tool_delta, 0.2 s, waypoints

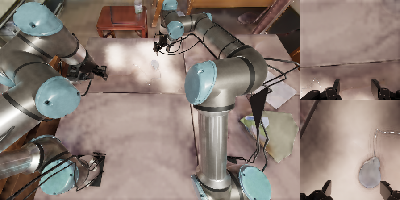R 85 641 681, -3 100 2, -90 -2 -44, 88. L -245 459 336, 2 98 21, -99 0 11, 61. Camera 756, -1 90 43, 100 1 0

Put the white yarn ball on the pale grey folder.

R482547555502504496500 L500500500500500500501
